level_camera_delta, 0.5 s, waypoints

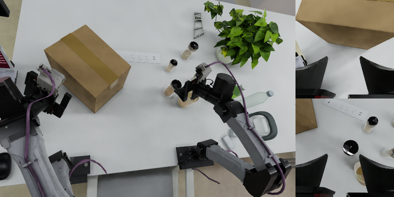R 371 676 338, -52 55 65, 82 10 56, 86. L -147 644 234, 36 53 77, 88 9 -47, 87. Camera 852, 27 90 35, 96 -28 0

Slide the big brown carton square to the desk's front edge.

R429495543499483509501 L512523498503518500500
